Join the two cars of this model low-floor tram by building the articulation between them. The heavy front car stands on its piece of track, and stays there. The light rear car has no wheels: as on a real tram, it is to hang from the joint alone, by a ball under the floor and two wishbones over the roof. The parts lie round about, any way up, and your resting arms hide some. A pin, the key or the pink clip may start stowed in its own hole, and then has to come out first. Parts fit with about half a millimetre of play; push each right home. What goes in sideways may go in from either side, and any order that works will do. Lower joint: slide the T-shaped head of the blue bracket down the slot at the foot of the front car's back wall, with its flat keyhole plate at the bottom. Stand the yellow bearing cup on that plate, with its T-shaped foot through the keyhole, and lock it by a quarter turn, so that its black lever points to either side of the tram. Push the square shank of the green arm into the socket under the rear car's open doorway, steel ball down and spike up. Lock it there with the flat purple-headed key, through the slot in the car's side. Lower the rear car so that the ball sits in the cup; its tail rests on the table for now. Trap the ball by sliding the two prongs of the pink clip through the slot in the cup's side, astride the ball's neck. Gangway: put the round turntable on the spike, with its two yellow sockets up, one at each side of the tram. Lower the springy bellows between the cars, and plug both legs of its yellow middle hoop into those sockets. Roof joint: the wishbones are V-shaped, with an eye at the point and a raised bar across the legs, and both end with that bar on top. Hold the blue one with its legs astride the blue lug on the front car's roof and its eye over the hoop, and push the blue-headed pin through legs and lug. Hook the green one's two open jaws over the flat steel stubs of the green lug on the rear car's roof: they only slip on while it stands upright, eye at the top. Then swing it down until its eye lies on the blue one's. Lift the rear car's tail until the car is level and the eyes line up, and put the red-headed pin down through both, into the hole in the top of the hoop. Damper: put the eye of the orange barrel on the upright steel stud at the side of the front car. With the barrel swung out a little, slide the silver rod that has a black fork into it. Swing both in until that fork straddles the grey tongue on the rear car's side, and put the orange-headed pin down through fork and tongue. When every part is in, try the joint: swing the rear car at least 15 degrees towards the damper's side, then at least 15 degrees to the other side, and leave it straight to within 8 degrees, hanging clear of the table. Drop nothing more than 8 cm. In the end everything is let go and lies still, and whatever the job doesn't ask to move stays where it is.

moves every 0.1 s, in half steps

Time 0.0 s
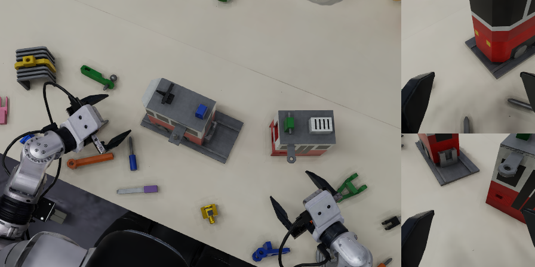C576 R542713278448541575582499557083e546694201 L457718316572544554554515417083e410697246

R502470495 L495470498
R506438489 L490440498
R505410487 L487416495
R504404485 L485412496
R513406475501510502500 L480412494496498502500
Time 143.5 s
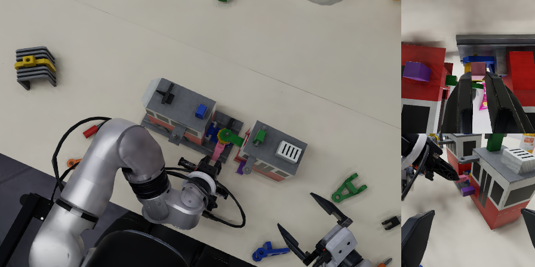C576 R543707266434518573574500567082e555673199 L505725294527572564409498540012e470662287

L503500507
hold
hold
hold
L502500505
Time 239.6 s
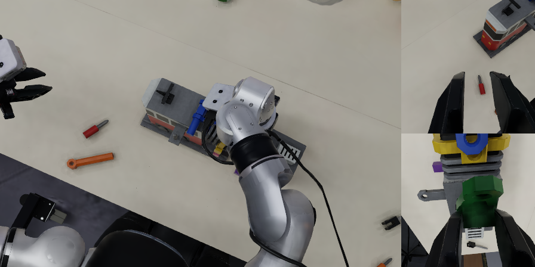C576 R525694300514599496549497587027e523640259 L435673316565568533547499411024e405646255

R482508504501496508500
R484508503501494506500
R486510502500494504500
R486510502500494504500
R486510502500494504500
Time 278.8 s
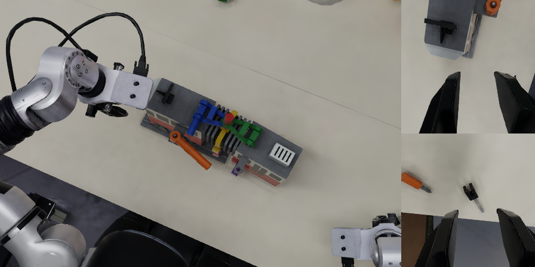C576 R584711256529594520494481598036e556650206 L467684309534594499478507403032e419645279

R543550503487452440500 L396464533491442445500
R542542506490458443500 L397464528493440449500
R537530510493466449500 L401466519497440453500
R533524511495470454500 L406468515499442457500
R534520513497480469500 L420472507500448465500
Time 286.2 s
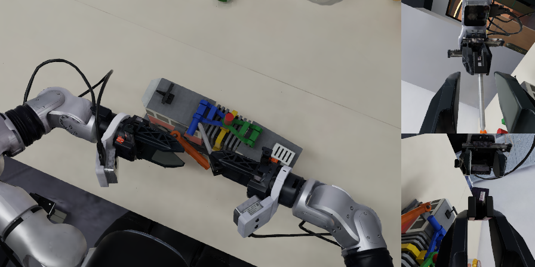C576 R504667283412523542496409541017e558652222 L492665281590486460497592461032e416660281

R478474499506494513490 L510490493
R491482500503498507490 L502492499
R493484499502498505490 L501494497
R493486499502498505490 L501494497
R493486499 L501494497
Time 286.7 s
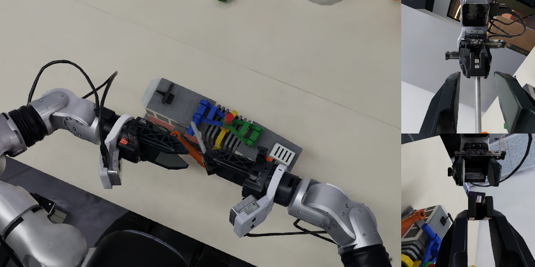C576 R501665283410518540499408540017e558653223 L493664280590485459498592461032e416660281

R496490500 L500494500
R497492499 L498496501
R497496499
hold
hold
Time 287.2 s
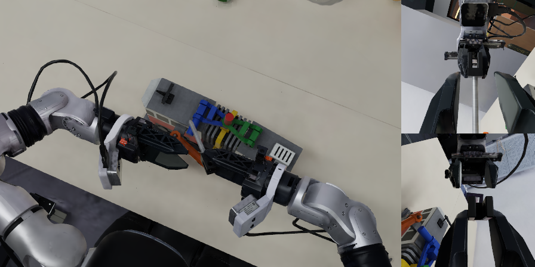C576 R501664283410516540500408539017e558653223 L493664280590485459498592462032e416660281

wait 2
L511498495
L520496491500498500500
L528494490
L529494487499498498500
L522496490
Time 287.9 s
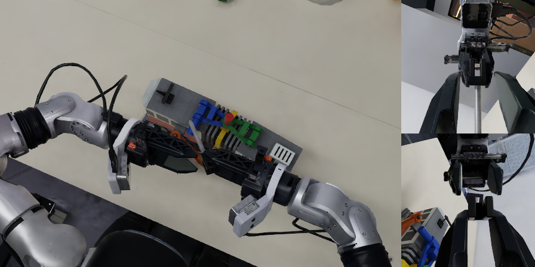C576 R501664283410516540500408539017e558653223 L497662278591484461499592461032e417660282

L518498492
L516498493
L518496492
L518496492
L518496492
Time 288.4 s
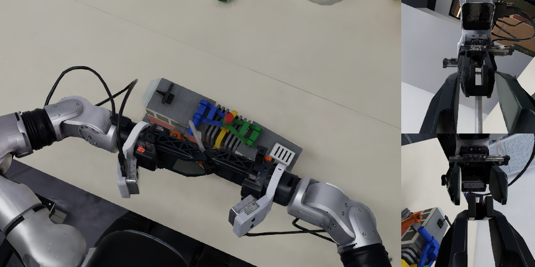C576 R501664283410516540500408539017e558653223 L501662277591484461500592461032e418660283

L518498492
L515498494
L509498496
L503498497
hold
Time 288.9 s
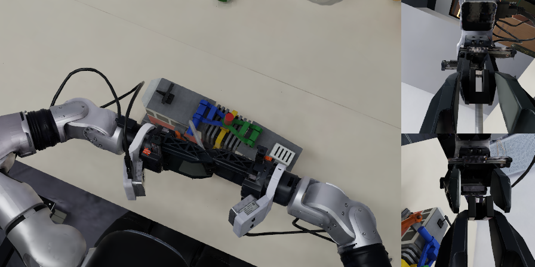C576 R501664283410516540500408539017e558653223 L503662276591484461500592461032e419660284

hold
hold
hold
L502500499500500500468
L502500499500500500468
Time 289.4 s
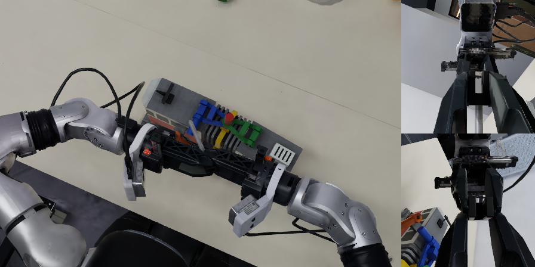C576 R501664283410516540501408539017e558653223 L503661276591484461499592461018e419660284

L502500499500500500482
L502500499500500500484
L502500499500500500484
L500500500500500500484
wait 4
R500500500500500500535
R500500500500500500535
R500498500500500500528
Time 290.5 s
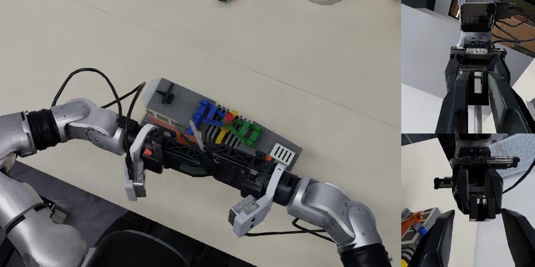C576 R501664283410517540500408539047e558653223 L503661276591484461499592461017e419660284

R502498499500502500508
R515496494
R527494488
R537492484
R542492486
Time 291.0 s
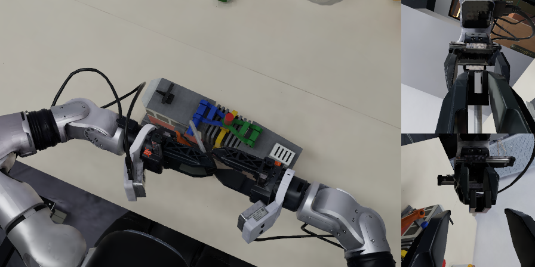C576 R504663281410517540499408539051e558652221 L503661276591484461499592461017e419660284

R542494486496502502500
R540496487494504501500
R541502489481512495500
R544506491470522491500
R550514500456532489500
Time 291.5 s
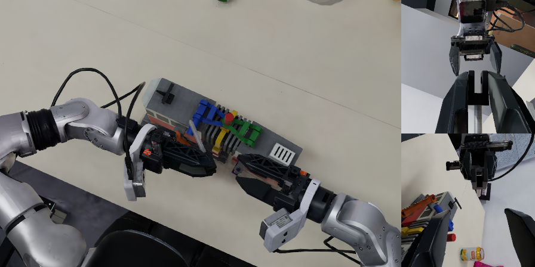C576 R514663278415527545498413549051e557650214 L503661276591484461499592461017e419660284

R556526504444538487500
R561540515435544487500
R562548521433548488500
R559558529433550486500 L518494501502496510490
R558560531433552486500 L536486502507492521490
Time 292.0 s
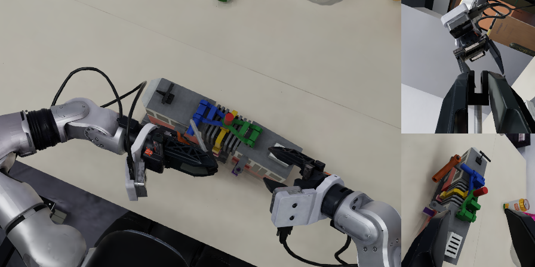C576 R526671281436558550511442581051e556647211 L504660276591488461497593463017e420659284

R552562534434552483500 L559492494512488532490
R550562535434552483500 L569508487512484538490
R549562533437550480500 L577536472517484538490
R550564530438550477500 L579560465522482536490
R543558523444546477500 L573582457527482525490
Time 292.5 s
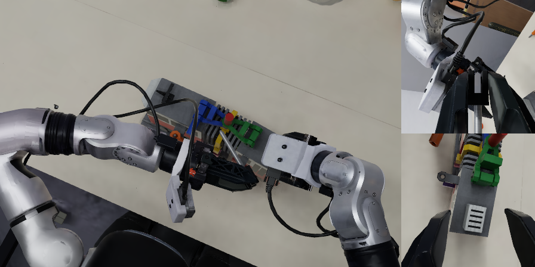C576 R532682288457584534532478592051e555644225 L518663271594512469479594473017e427654288

R537550519451542478500e479500577 L565594458531480517490
R532538512463534479500e479502562 L552600464533478505490
R524528514470528481500 L545600467533478496490e605562519
R516522512483518486500 L529602481532476484490e593592507
R513528510491514489500 L519602489531474476490
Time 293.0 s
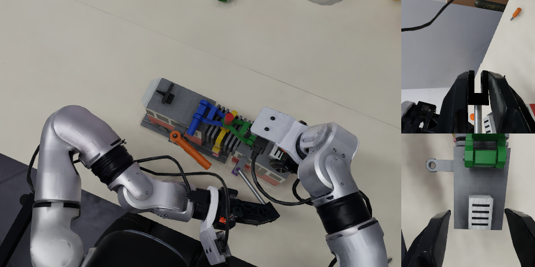C576 R533692291473595514548501588051e550644240 L530686260596523484475596486017e449664293

R512530508499508492500 L496588511529470467490
R504536509500504496500 L478580519525472467490
R499538507 L467556530519476470490
R495536509 L468536523516484476490
R497520508 L470512517510494483490
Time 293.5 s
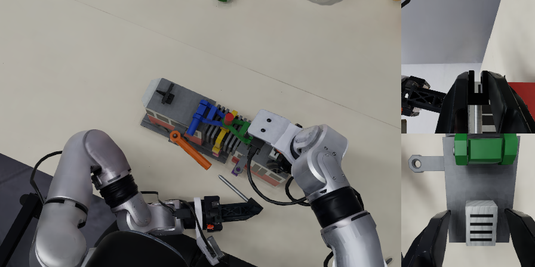C576 R533700291476596512551502586051e550648242 L525705265600505508495600497017e452683289

R499506507 L472500517507498490490
R502498505 L484490503501504493490
R502498504 L494490492499506494490
R502498504 L500488485499506494490
R502498504 L501490487500506496490
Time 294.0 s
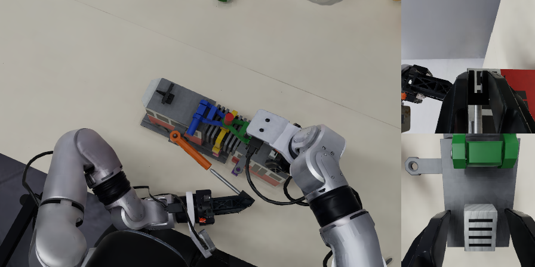C576 R533701292476596513551501586051e550648242 L523706268599503510497600498017e448683289

L500490489503504497490
L501492488501504497490
L500492491
L501494493
L502496495
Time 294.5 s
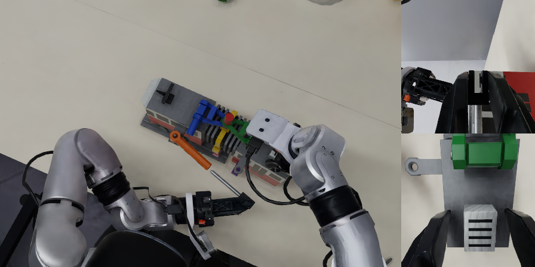C576 R533701292476596513551501586051e550648242 L523705267600502508498600498017e448683289

hold
hold
hold
hold
R500502500500500500478
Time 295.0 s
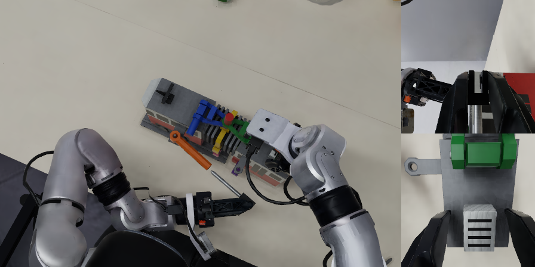C576 R533701292476596513551501586051e550648242 L523705267600502508498600498017e448683289

R499504503502500499478
R499504503502500499488
hold
R499504498
R498502496
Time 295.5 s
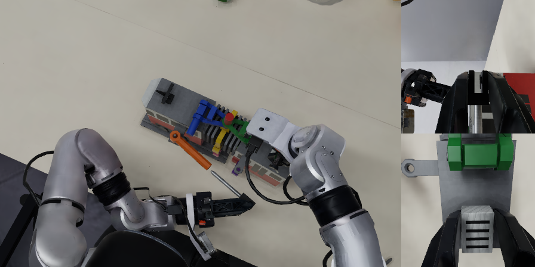C576 R533701293477596514551500586030e550648242 L523705267600502508498600498017e448683289

R498502496
hold
hold
hold
L496500502502504499490
L493500503504508498490
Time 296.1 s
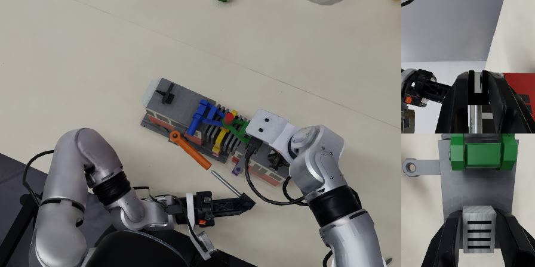C576 R533701292477596514551500586030e550648242 L523705267600502507499600499017e448683289

L491500504504506498490
L493502503
L495500502
L493502505
L492500508
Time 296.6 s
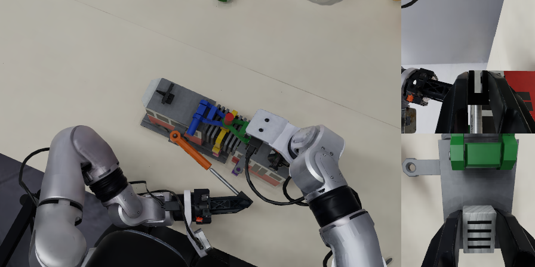C576 R533701292477596514551500586030e550648242 L522705268600501505499600500017e447681290

L492500508
L491500508
L490500507
L491500508
L490500507
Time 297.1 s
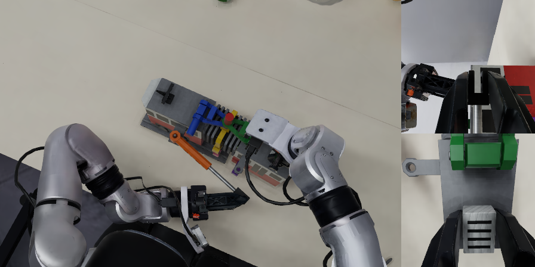C576 R533701292477596514551500586030e550648242 L520705269600501505499600500017e445680290

L493500503
L495500502
hold
hold
hold
L495500504
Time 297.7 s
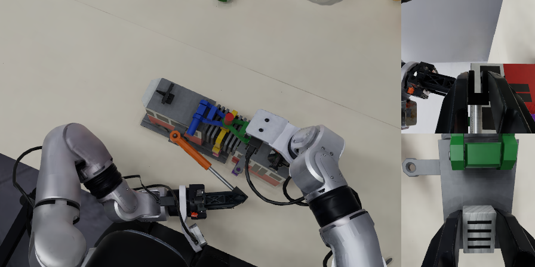C576 R533701292477596514551500586030e550648242 L519705270600501505499600500017e444680290

L492500506
L491500508500502500490
L489500509
L489500509
L489502509
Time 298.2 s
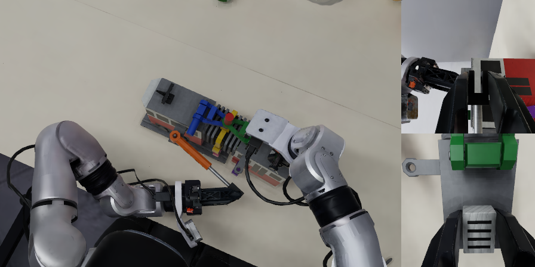C576 R533701292477596514551500586030e550648242 L517705272600501504499600500017e442677291

L491502508500502500490
L491502508
L490502511
L490502511
L491502510
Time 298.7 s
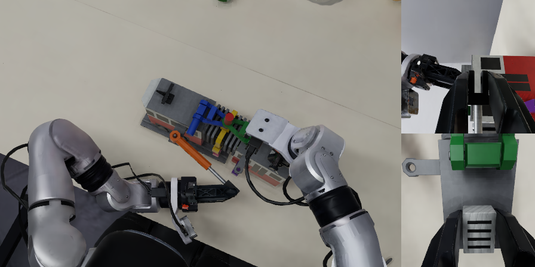C576 R533701292477596514551500586030e550648242 L516705273600500502500600499017e440676291

L495502509
L497502508
L499502507
L499502507
L499502507
L498502505
L498502505
L498502505
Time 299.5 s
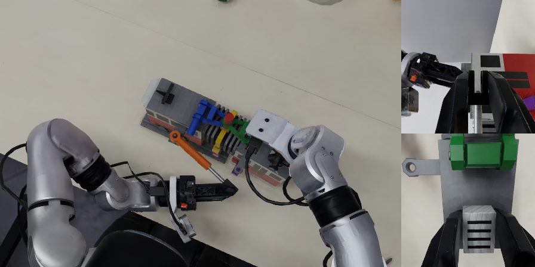C576 R533701292477596514551500586030e550648242 L515705273600501503499600500017e439675291

hold
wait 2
L498500505
L494500507500502500490
L493500510
L492500512
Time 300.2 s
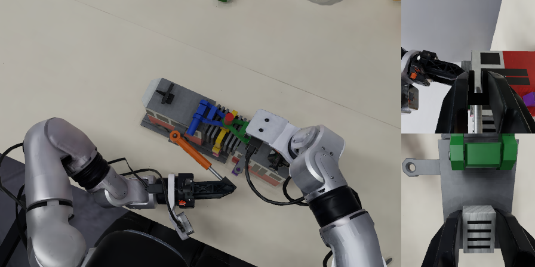C576 R533701292477596514551500586030e550648242 L514705274600501502499600500017e438674291

L491500510
L491500510
L496500506
hold
hold
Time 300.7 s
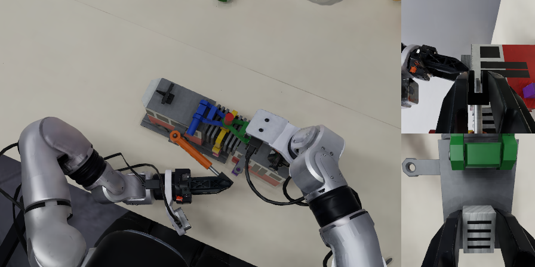C576 R533701292477596514551500586030e550648242 L513705276600501503499600500017e437673291

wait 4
L504500500500498500490
L509502505501496502490
L510502509501494502490
L512502508501492502490
L513500510500490500490
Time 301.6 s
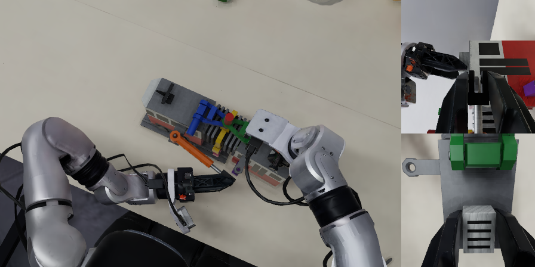C576 R533701292477596514551500586030e550648242 L514706278600502507498600501017e438674291

L512500512499488498490
L510498507499492498490
L505500502
hold
L503500497
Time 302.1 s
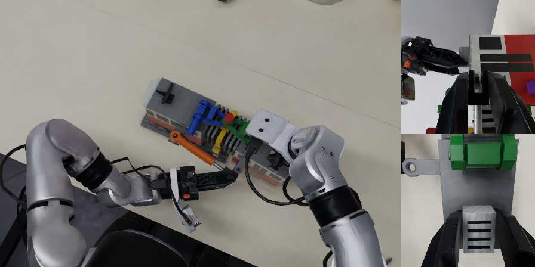C576 R533701292477596514551500586030e550648242 L515705280599502511498600502017e439675291

L503500497
L503500497
hold
hold
hold
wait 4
